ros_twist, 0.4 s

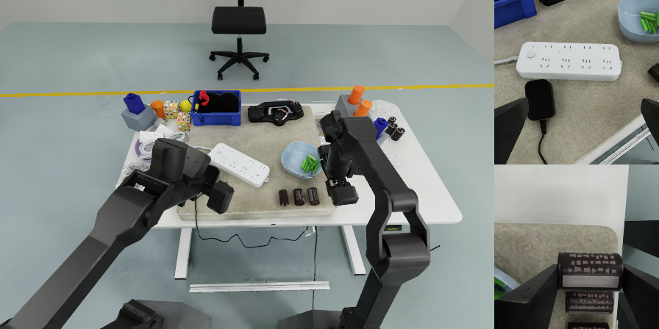R 381 -239 130, 2 -19 -98, -99 -11 0, 44. L 324 111 231, 67 -35 -65, -46 -89 0, 85. Camera 9 11 733, 58 1 -81, 5 -100 2

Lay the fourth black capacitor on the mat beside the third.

right_twist: {linear: {x: -0.005, y: -0.001, z: -0.091}, angular: {x: 0.00, y: 0.01, z: -0.03}}
right_gripper: {position: 0.037}
left_twist: {linear: {x: 0.000, y: 0.000, z: 0.000}, angular: {x: 0.00, y: 0.00, z: 0.00}}
left_gripper: {position: 0.086}
